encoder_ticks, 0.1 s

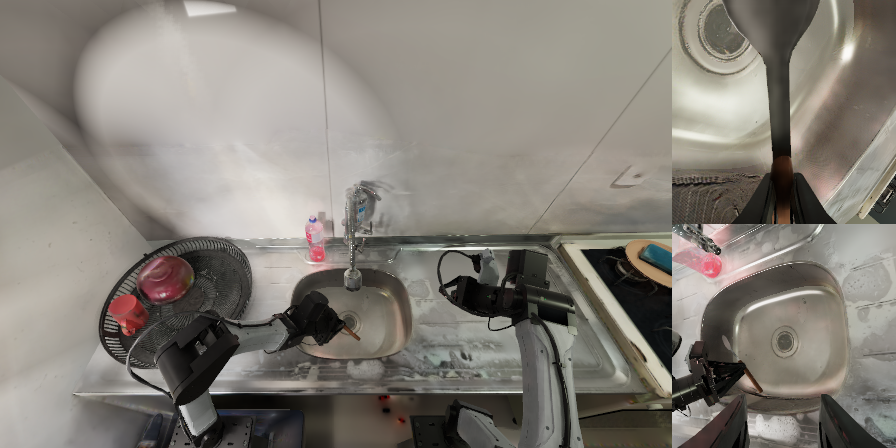R joints -18 65 74 -71 -34 4, 260 -296 394, 54 42 -73, -7 -84 -54, 37. L joints -45 106 48 10 13 -93, 279 -24 145, 30 -62 -72, 56 -50 66, 11. Camera -59 -40 1013, 66 3 -75, 0 -100 -3
1842,2793,2895,1239,1656,2095,37,1534,3257,2598,2160,2197,993,11

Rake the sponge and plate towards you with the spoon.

1836,2802,2901,1216,1600,2091,36,1465,3202,2539,2370,2055,869,0
